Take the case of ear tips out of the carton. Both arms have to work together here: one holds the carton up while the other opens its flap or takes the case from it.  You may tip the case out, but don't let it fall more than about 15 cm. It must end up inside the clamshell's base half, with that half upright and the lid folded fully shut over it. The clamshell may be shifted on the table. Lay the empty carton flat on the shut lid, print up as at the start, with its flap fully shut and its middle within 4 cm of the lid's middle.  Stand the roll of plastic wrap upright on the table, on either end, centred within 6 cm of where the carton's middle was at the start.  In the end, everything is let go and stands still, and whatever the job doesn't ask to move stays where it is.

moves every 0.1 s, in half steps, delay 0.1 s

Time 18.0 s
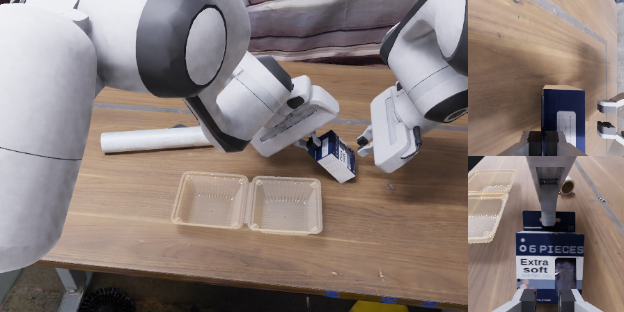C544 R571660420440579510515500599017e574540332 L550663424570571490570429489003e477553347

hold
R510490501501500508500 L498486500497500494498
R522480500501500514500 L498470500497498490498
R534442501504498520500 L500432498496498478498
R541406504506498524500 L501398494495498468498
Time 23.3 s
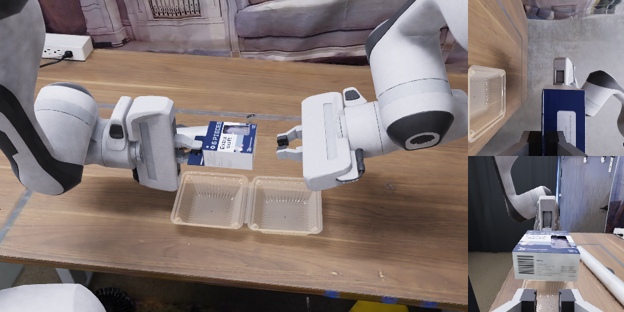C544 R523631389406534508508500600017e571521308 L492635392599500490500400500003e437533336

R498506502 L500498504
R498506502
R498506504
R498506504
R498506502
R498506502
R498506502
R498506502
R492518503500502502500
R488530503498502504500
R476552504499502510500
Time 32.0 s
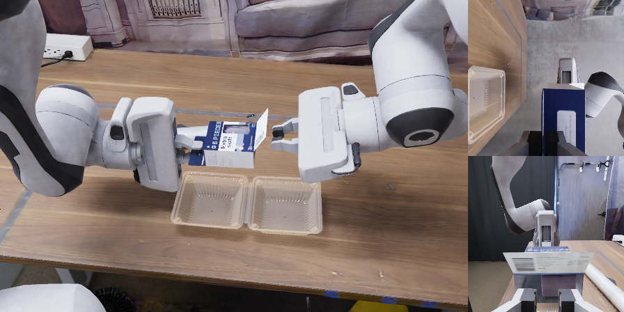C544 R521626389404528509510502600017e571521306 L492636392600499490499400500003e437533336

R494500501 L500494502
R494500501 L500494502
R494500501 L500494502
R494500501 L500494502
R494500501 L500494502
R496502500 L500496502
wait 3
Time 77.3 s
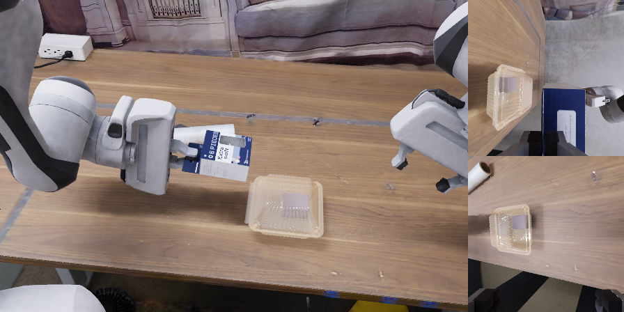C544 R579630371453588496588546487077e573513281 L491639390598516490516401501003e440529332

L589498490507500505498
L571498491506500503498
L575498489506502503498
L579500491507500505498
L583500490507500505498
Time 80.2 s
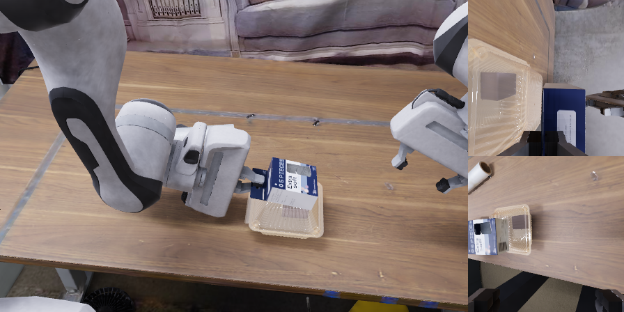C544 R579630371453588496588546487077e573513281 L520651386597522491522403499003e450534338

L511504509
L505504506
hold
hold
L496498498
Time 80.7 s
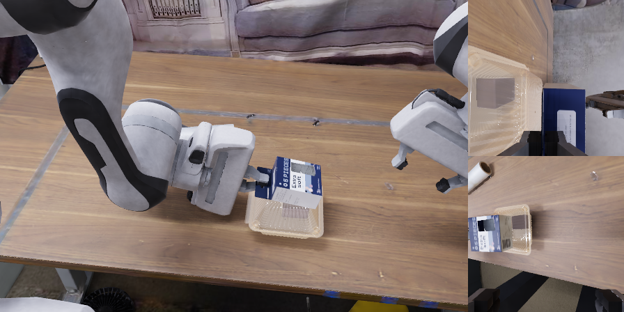C544 R579630371453588496588546487077e573513281 L521652387597522490521402498003e451535339

L496496498
L496496498
L496496498
L496496498
L496496498
L496496498
L496496498
L496496498500500500514
L496496498500500500512
L494496499500500500523
L494496499500500500510
L492496499500500500517
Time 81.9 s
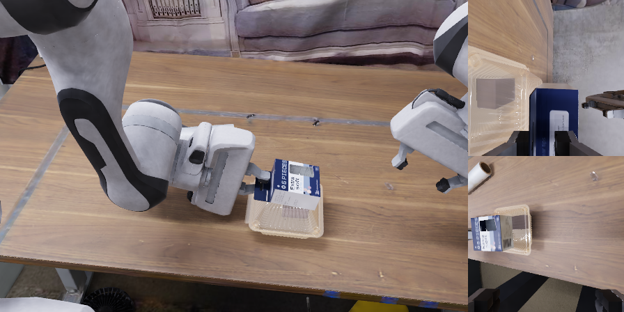C544 R579630371453588496588546487077e573513281 L521652387597522490521402498027e451535339

L490496499500500500511
L488496499500500500511
L486496499500500500505
L480496498
L472496499
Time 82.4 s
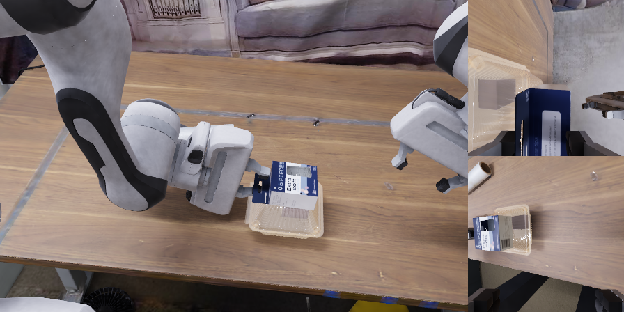C544 R579630371453588496588546487077e573513281 L520652388597522491522402498037e450535339

L454492498
L438488498
L427446495
L425402493
L437390488
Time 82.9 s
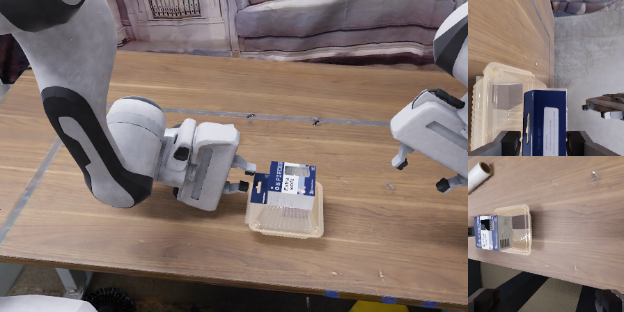C544 R579630371453588496588546487077e573513281 L512649390597522493522402496037e448533337

L448394483496504498500
L468426475494504501500
L481456472492506501500
L489478471492506499500
L491488473492506499500
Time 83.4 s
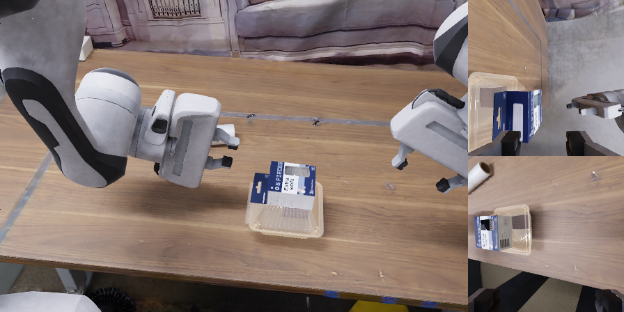C544 R579630371453588496588546487077e573513281 L506637391597523494522403495037e446526328

L492492477492506497500
L492490479492506497500
L492490481494506497500
L492490481494506499500
L492490481494506499500
L492490481494506499500
L492490481494506499500
L492490481494506499500
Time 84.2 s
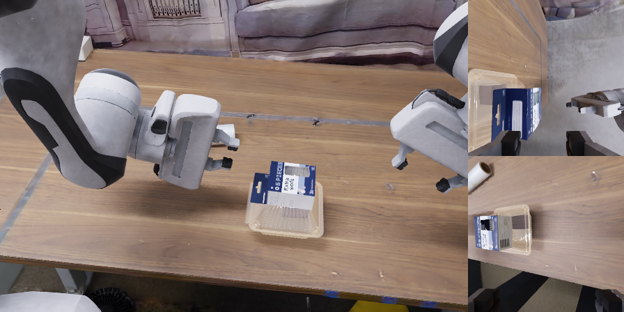C544 R579630371453588496588546487077e573513281 L506637390597522493522403495037e446526328

L491490485494504499500
L493492491
L495494494
L498496496
hold
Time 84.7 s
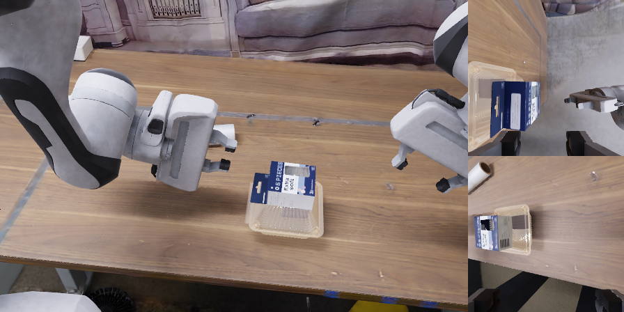C544 R579630371453588496588546487077e573513281 L505636388597522491522402497037e446525327

hold
hold
L498498502494496503540
L499498506490494505540
L499498512483486514527
L498498518476478520505
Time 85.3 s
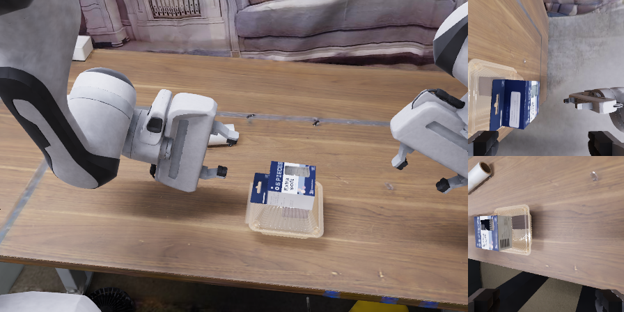C544 R579630371453588496588546487077e573513281 L505636389597523492524403504079e447524325

L498500524470472527500
L500500526469468531500
L502500526467468531500
L502500526467468531500
L502500526467466531500
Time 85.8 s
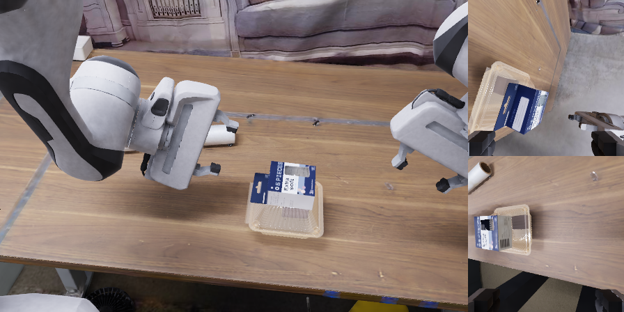C544 R579630371453588496588546487077e573513281 L503635393592539500537412529079e449521320

L500500526467466531500
L502500526467466531500
L502502524465466531500
L502502524465468531500
L500502524465470531500
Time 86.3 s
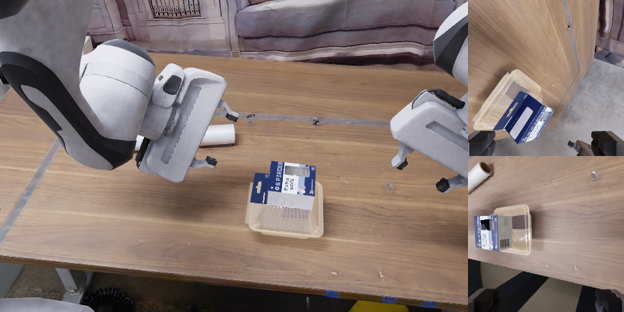C544 R579630371453588496588546487077e573513281 L502634397583555506542429556079e451519315

L500502526467470531500
L501502532467470533500
L503506534469468533500
L505508536471468533500
L506512538473466533500
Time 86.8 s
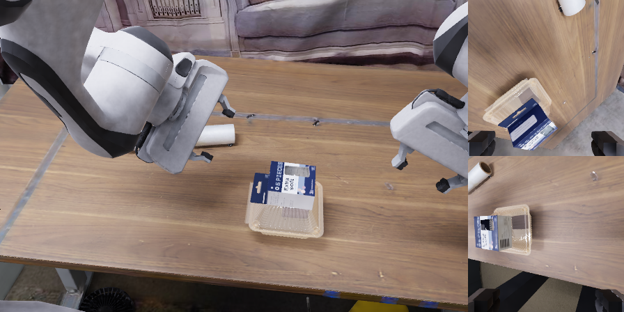C544 R579630371453588496588546487077e573513281 L500634400571570506542450576079e453518313

L506516538475466530500
L506522540477464530500
L506528542477464530500
L506534544479462532500
L504540546481462532500
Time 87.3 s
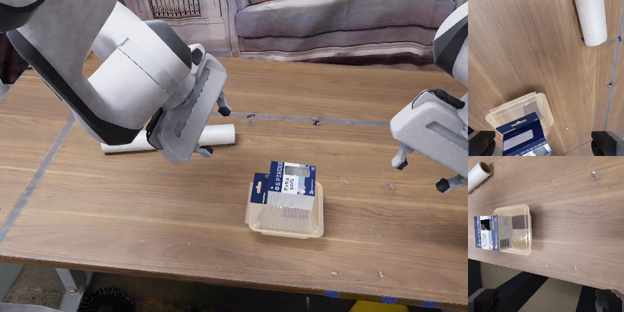C544 R579630371453588496588546487077e573513281 L499636404555583506532472591079e455519313

L504546548483460532500
L505550550485460532500
L505554550487460533500
L507556552489460533500
L507558552489460533500
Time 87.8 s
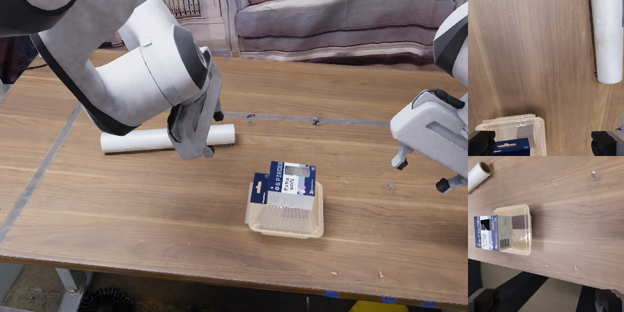C544 R579630371453588496588546487077e573513281 L497642408534594505513490599079e458522318

L507560552491460533500
L507560552491460533500
L509562553493460533500
L509562551493460533500
L511560549491462533500
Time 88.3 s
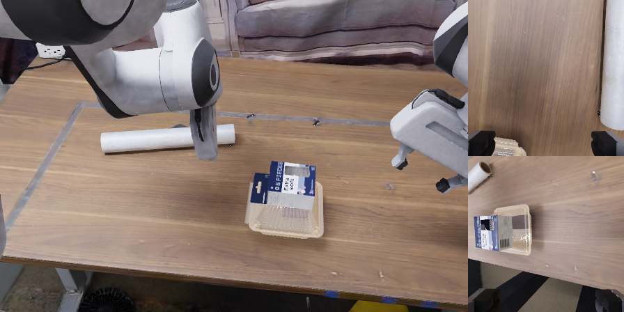C544 R579630371453588496588546487077e573513281 L495651414512599504488498599079e464526325

L512548541492474523500
L513546535495484514500
L513544529497490508500
L510542523499494508500
L512540519499496506500
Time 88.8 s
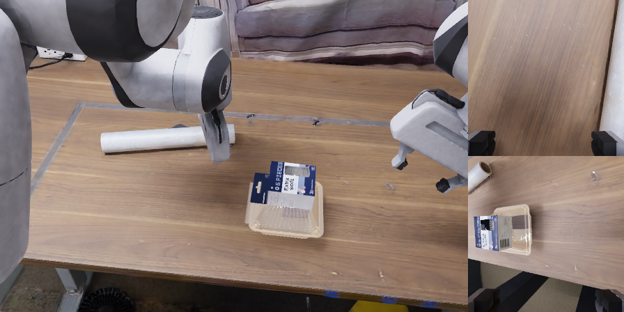C544 R579630371453588496588546487077e573513281 L494657417502600501475500597079e470531330

L514536519
L516534517
L516534517
L516534517
L516528517
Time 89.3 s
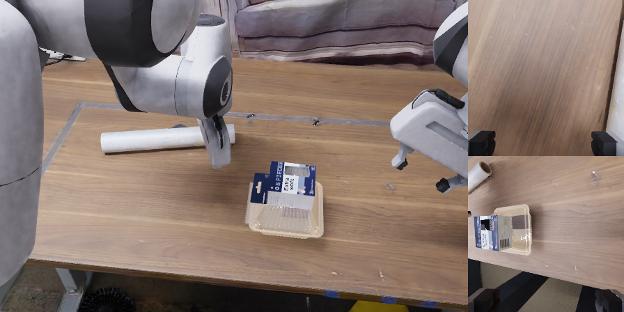C544 R579630371453588496588546487077e573513281 L494661417501600499475501597079e471533331

L518524516
L518520518
L518518518
L518516516
L518516516
L518516516
L518516516
L518516516
L517518514
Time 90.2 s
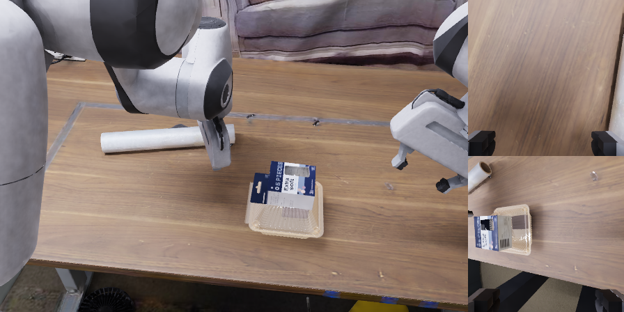C544 R579630371453588496588546487077e573513281 L495662418500600499475501597079e472534333

L515516513
L511514511
L507510509
L505506510
L505504508
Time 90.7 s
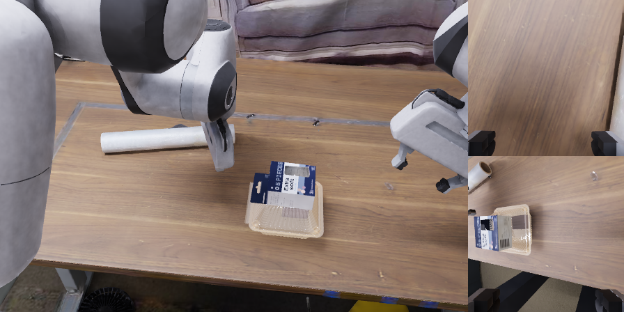C544 R579630371453588496588546487077e573513281 L496663418500600499475501597079e473535333

L505504508
L505504508
L505504506
L503506506
L503506506
L503506506
L503506506
L503504506
L503504506
L504504504
L504502504
L504502504
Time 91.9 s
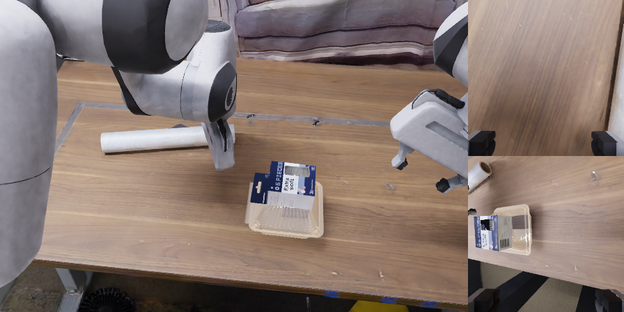C544 R579630371453588496588546487077e573513281 L496664419500600500475500597079e473536334

L504502504
L504502502
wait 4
L497498512
L494496525500504500500
L485492552500508500500
L475490573498512500500
L472492567496514500500
L469492573494516501500
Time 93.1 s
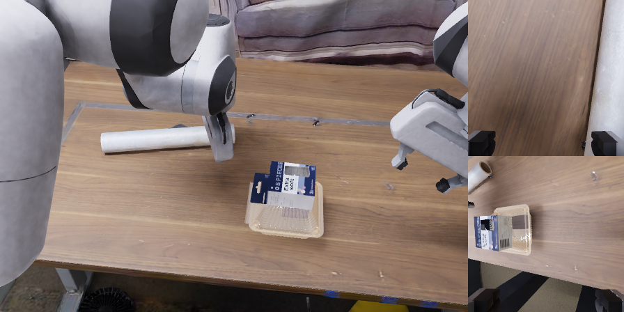C544 R579630371453588496588546487077e573513281 L494662427500600503477497597079e473538336

L469494571494518501500
L472492569494518501500
L479494554494516501500
L482500546492514501500
L485502538492512501500
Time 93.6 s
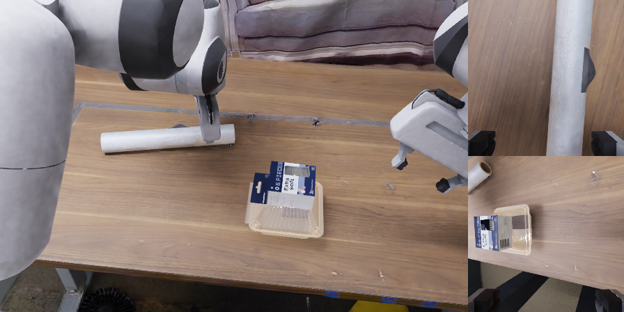C544 R579630371453588496588546487077e573513281 L490661440500600503484497599079e472543342

L485504534492512501500
L486504527494512501500
L486502523494510501500
L488500517494510501500
L489504511492508499500
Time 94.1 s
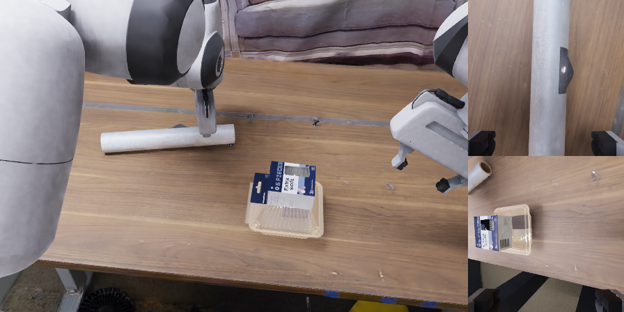C544 R579630371453588496588546487077e573513281 L489662444500600503486497599079e472547345

L490508505492508499500
L492512501492506499500
L494510499494506499500
L496504498494506499500
L496498498494506499500
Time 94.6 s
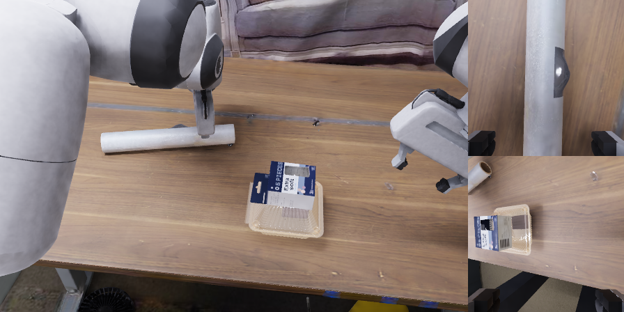C544 R579630371453588496588546487077e573513281 L488664445499600502487497599079e472548346

L496496500496506498500
L496494498496506498500
L496496498494506499500
L496496498494506499500
L496496498494506499500
L496496498494506499500
L496496498494506499500
L496496498496506498500
L496496498
